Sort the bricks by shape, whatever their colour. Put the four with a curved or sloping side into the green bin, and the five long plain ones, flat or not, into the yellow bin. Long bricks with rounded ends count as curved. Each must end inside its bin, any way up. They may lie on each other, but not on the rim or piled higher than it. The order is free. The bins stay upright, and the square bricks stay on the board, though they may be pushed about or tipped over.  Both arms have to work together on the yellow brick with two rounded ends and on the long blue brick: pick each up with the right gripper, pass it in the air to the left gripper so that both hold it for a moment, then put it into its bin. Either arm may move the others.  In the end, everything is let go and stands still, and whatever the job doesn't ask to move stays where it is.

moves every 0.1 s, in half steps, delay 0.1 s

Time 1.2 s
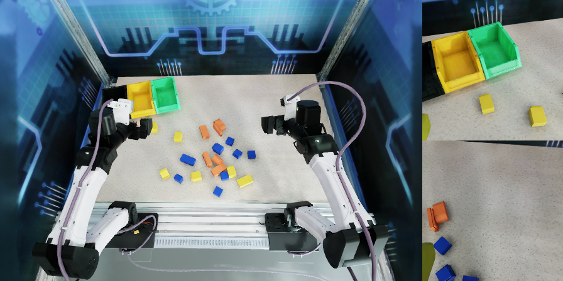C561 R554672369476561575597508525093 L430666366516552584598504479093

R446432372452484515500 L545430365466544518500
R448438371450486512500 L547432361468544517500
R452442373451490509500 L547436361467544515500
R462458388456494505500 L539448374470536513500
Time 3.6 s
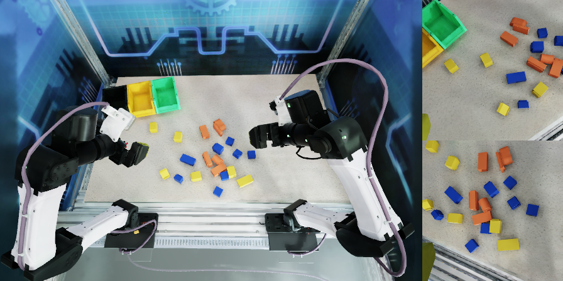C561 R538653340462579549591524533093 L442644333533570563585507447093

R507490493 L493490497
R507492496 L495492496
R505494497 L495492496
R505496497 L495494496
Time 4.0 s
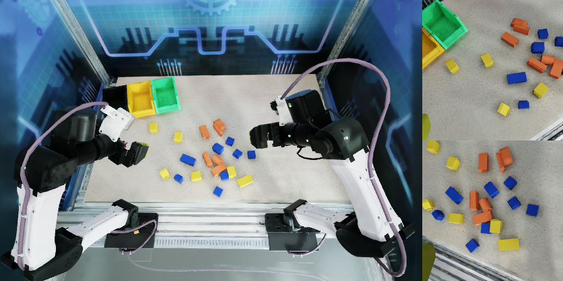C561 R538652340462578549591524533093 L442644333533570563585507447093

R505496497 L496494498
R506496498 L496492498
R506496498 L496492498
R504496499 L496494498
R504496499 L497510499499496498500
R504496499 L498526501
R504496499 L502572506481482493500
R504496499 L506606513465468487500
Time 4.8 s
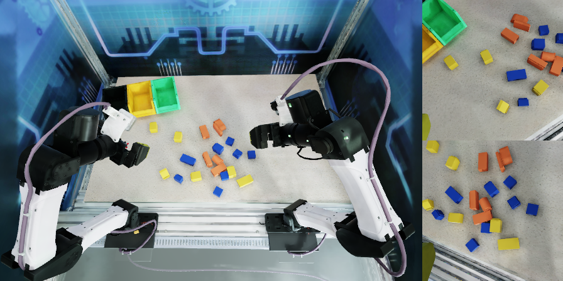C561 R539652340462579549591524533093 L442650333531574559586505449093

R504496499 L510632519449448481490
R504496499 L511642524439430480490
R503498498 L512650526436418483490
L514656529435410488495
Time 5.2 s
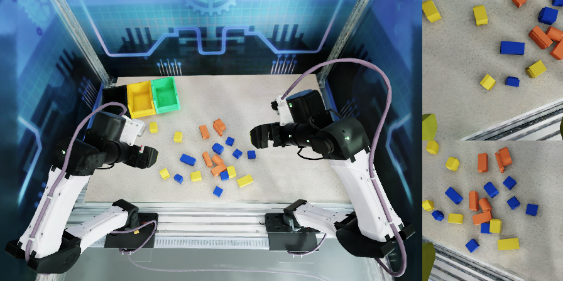C561 R539651340462578549592524532093 L443673334522589539596487475081

L513664530436404497492
L513662527440400504495
L511662524450404512492
L508658519459410518495
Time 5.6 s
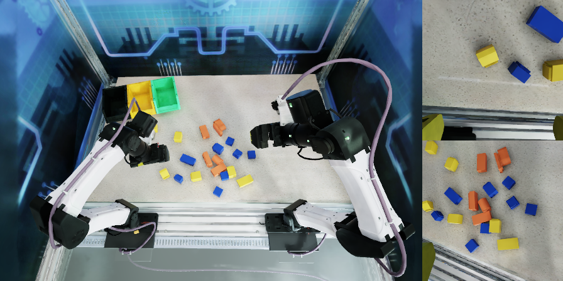C561 R539652340463579549592524531093 L445702338507599508596491525072

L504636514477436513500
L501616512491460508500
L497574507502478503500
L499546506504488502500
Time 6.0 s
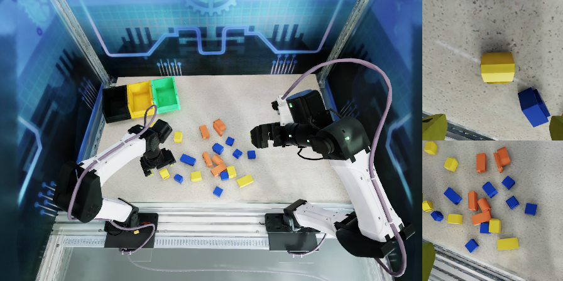C561 R539652340463579549592524531093 L446721339501600498587500549069

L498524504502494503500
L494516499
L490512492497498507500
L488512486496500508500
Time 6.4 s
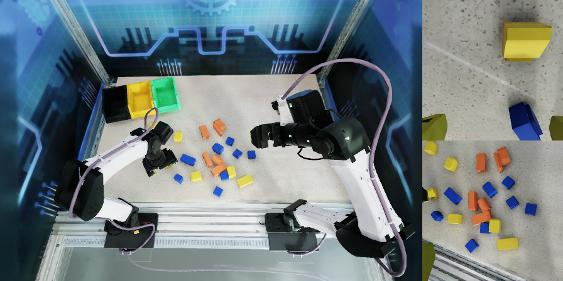C561 R539652340463579549592524531093 L447723341503600501586496551069

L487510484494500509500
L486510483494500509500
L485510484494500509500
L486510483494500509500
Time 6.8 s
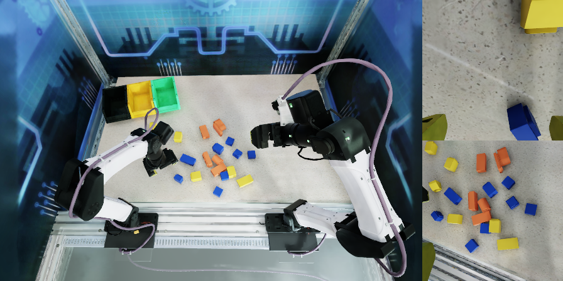C561 R539651340463578550592524531093 L448723341503600502586496551069

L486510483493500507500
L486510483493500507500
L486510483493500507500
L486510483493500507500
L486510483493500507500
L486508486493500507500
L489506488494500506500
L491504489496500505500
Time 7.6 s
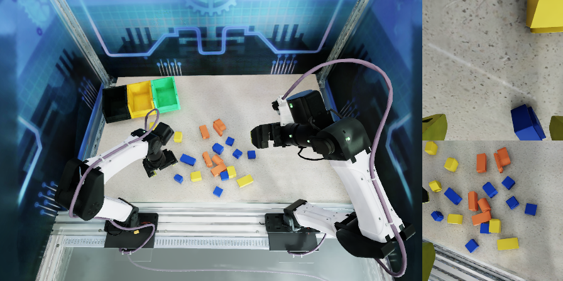C561 R539651340463578550592524531093 L447724341502600501586498551069

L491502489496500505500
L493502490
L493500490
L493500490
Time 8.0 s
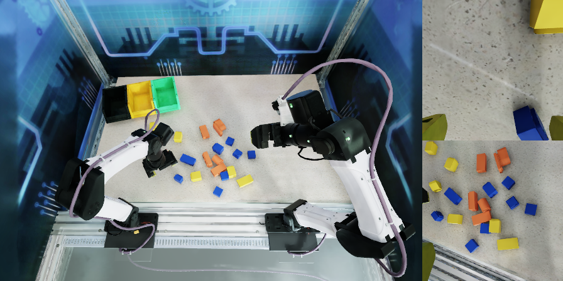C561 R539651340463578550592524531093 L447724341501600501586499551069

L494500492
L493500490
L494500492
L493500490
L494500492
L494484492
L495468496
L498442526497496502500
L502416561498494501500
L507436601498492501500
L500474615495492503500
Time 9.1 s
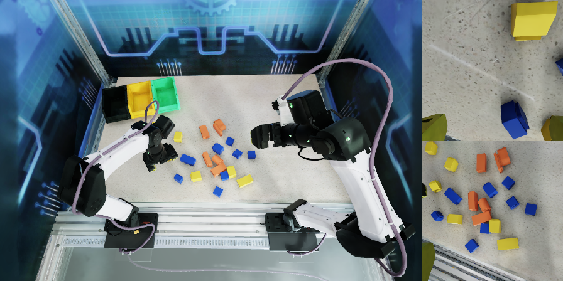C561 R539651340463578550592524531093 L449715350502600503584497553069

L491526580491496504500
L489554548493500504500
L489544519
L493534514
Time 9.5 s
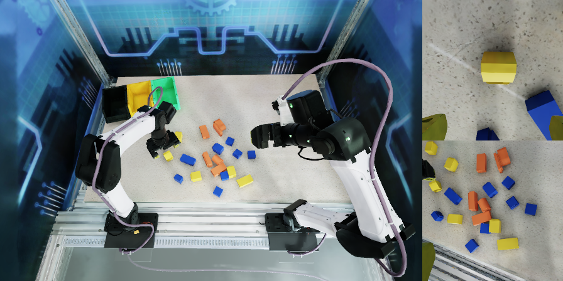C561 R539651340463578550592524531093 L449722360499600498583502556069

L492520510
L492512510
L492506510
L492504506
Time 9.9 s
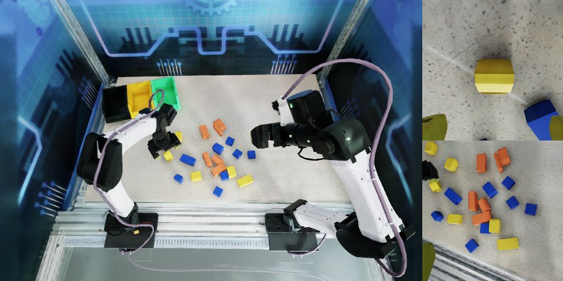C561 R539651340463578550592524531093 L449724360500600499583500555069

L491504504
L491504504
L491504504
L491504504
L491504504
L491504504
L492504503
L494502502
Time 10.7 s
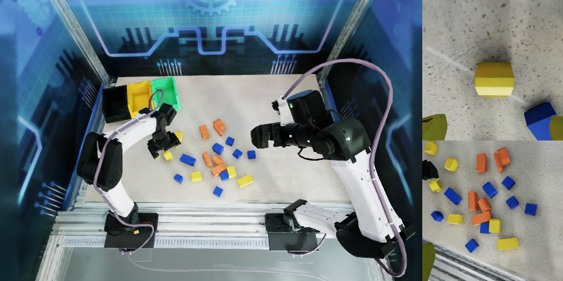C561 R539651340463578550592524531093 L448724361499600499583501555069

hold
hold
hold
L502512506502500496500
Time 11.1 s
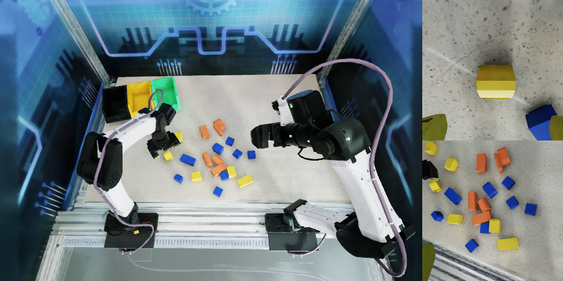C561 R539651340463578550592524531093 L448724361499600499584501555069

L503524512504500495500
L506546513503500493500
L511560512503500493500
L509554506503500493500
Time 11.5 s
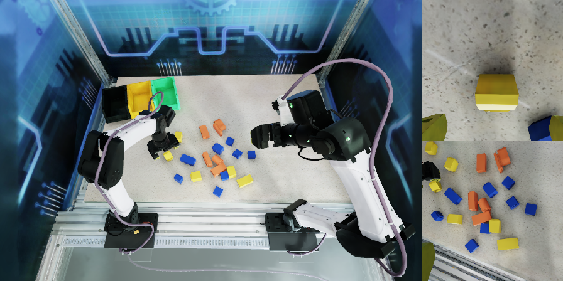C561 R539651340463578550592524531093 L447730361499600499583501555069

L511540505503500493500
L511522505503500493500
L511514505501500494500
L510508501498500494460
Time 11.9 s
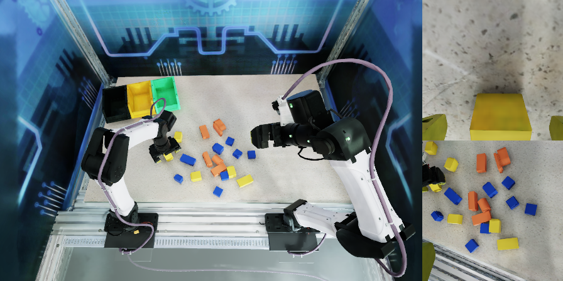C561 R539651340463578550592524531093 L447736361500600500583500555069

L509506499498500494460
L508502497498500494464
L508502497498500494483
L508502497498500494483
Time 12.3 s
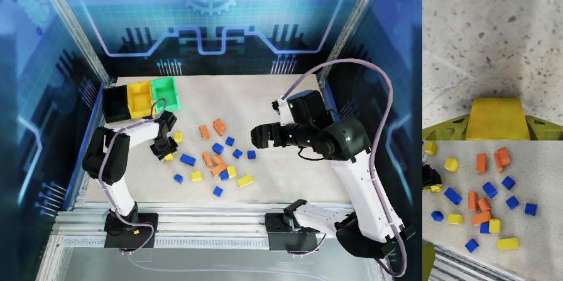C561 R539651340463578550592524531093 L447736361500600500584501555031

L508502497498498494483
L508470497
L509436499501498494490
L507394500503502493490
L508352504504506492490
L506338534514534488490
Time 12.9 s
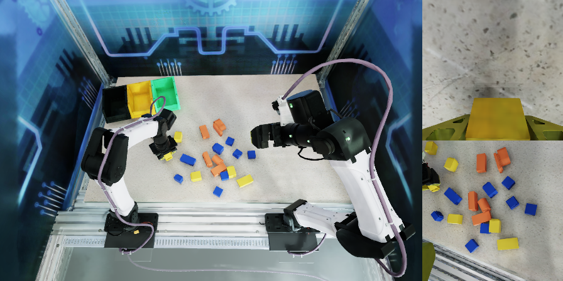C561 R539651340463578550592524531093 L447728363500600500584500554031

L501346552518560488490
L499388589526584492490
L505420619534600494490
L509452636538610499490
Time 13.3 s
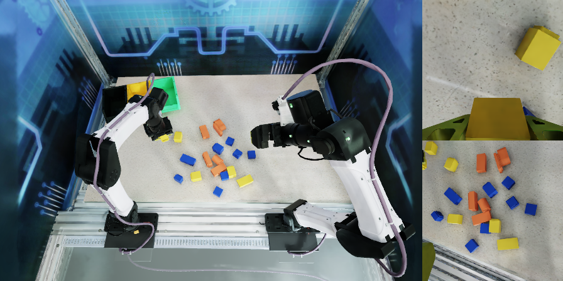C561 R539651340463578550592524531093 L446709378506599515596490526031

L509474640539614505490
L510480645545616511490
L514476654554616512490
L515474663559614516490
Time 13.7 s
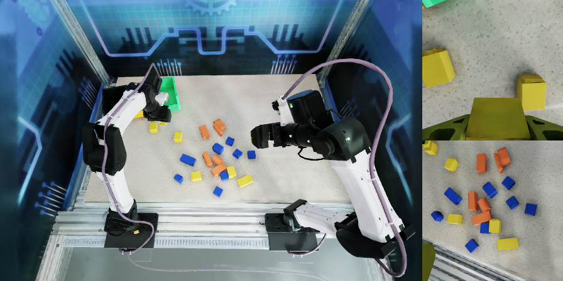C561 R539651340463578550592524531093 L443710397510596524596496474031

L515474668562614521490
L516474669564610527490
L516472669564608532490
L519470651555586526490
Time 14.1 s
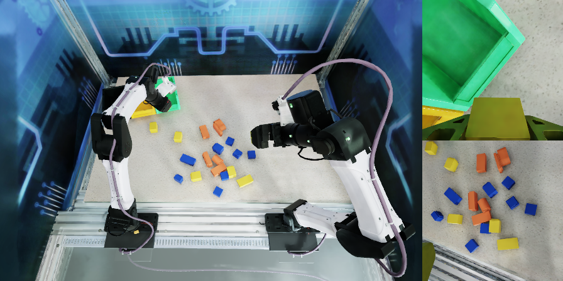C561 R539651340463578550592524531093 L442713420514591539570519431031

L518466632544564519490
L520464595532542508490
L521464565522526500490
L521470532511516495490
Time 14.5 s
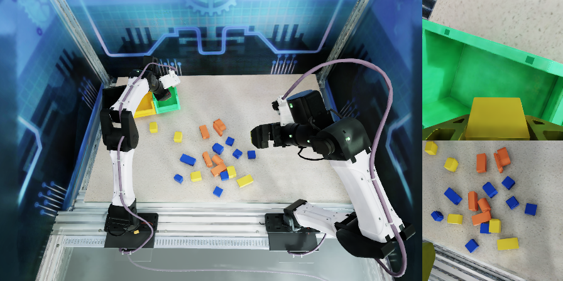C561 R539651340463578550592524531093 L441712436516586549549537421031

L521474517507512493490
L518480509504508492490
L519482507504506492490
L517482508503506491490
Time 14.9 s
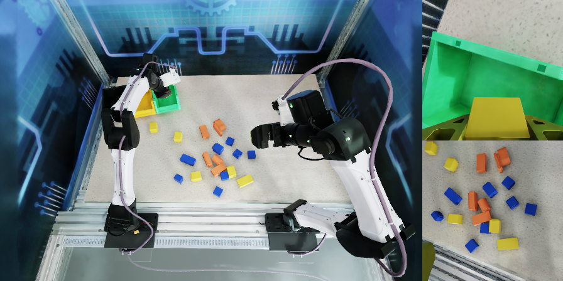C561 R539651340463578550592524531093 L442711438516585550547538420031

L517482508503506491490
L517480508503506491490
L518480509504506492490
L518480509506504491490
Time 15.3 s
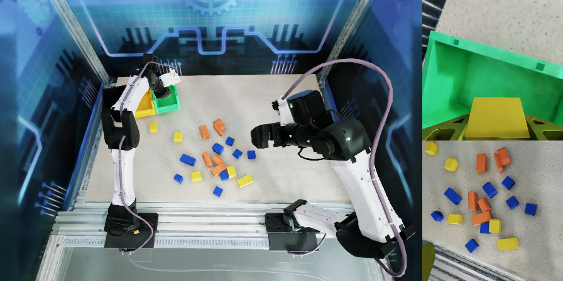C561 R539651340463578550592524531093 L442711437516585549546538420031

L518480509506504491490
L518480509505504489490
L518480509505504489490
L518480509506504491490
L518480509506504491490
L518480509506504491490
L518480509506504491490
L518480509506504491490
L518480509506504491490
L516482509504504492490
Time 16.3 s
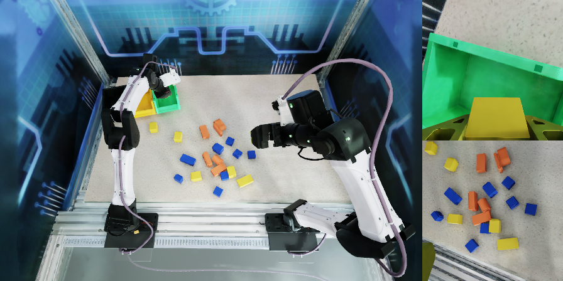C561 R539651340463578550592524531093 L442711437518585549546537419031

L511482509506502494490
L509484511505502497490
L507490507
L506490508
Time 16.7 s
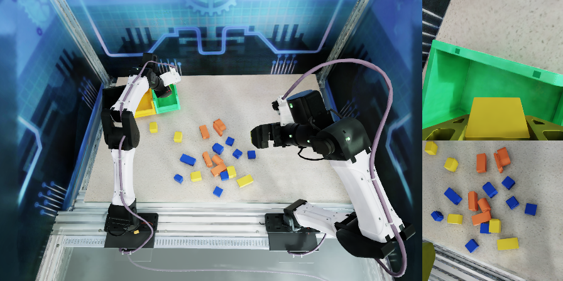C561 R539651340463578550592524531093 L443710438520584550546537419031

L506494506
L505496504
L505498504
L505498504
L509504521507512503490
L512512536514522507490
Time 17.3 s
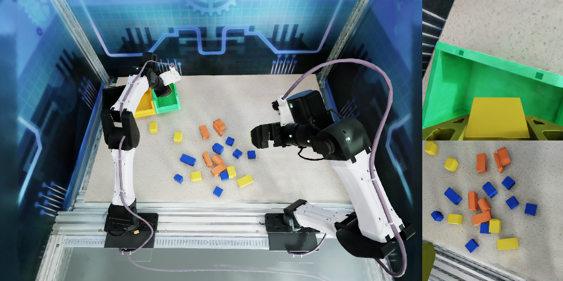C561 R539651340463578550592524531093 L443709438520584551546538419031

L508542555521538517490
L503568565527550523490
L495586568521536517490
L488590565513520508490
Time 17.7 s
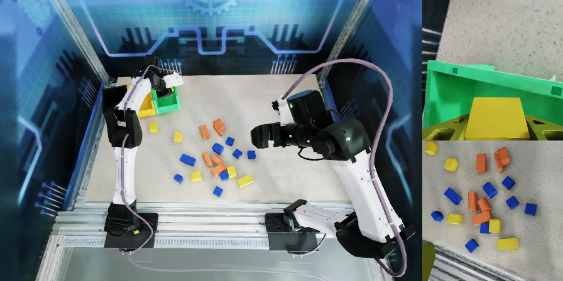C561 R539651340463578550592524531093 L444721445523583551527545415031

L489566560511508502490
L494544552510504501490
L498520537509504499490
L500506529509502499490
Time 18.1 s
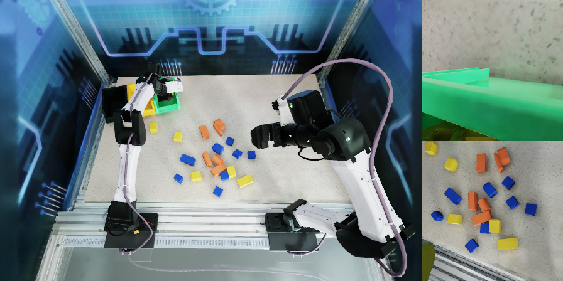C561 R539651340463578550592524531093 L442733452523582553524548415031

L500500514506502498514
L501498509503502498510
L501498509503502498508
L499498510
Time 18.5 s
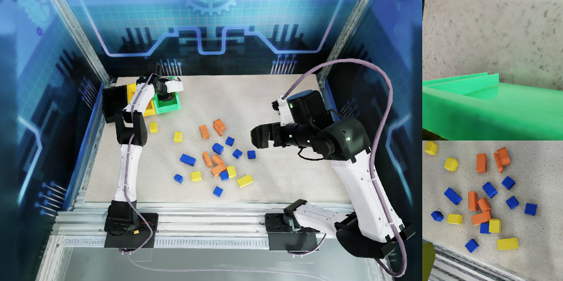C561 R539651340463578550592524531093 L442733453523581554524549416041

L504464499506500498500
L508430490506500498500
L513404458500500500500
L519364435496498501500
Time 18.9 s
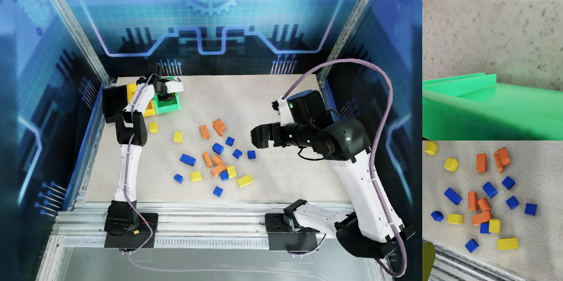C561 R539651340463578550592524531093 L442733452523582552524547415041

L528336419
L529324421
L563364400498516511500
L590408383492532524500
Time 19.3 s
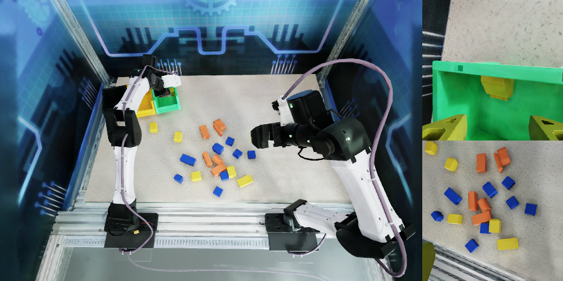C561 R539651340463578550592524531093 L444709442524581553523548415041

L611462367487550538500
L617492362483560547500
L612506365484566552504
L602506372489570555500
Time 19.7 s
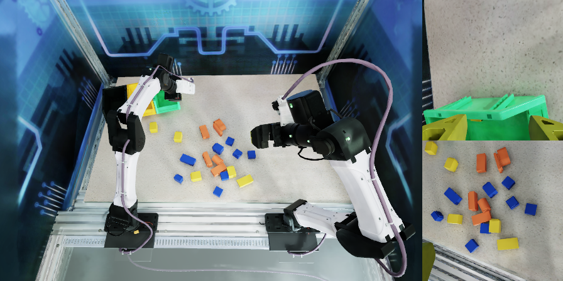C561 R539651340463578550592524531093 L466708424524589539490543410042

L597510375490572557500
L597514378491574559500
L597518378494576559500
L597524385495578558500
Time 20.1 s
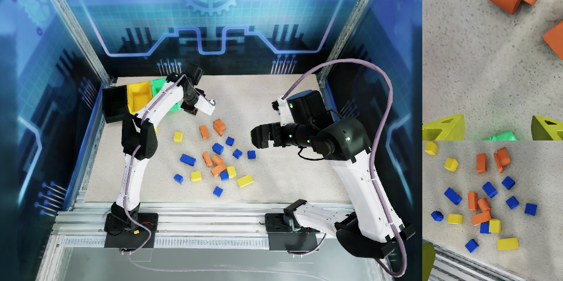C561 R539651340463578550592524531093 L486710406516594528447533422044

L591546391496568555505
L583564394495558554505
L554570419496536541500
L534566446500520529500
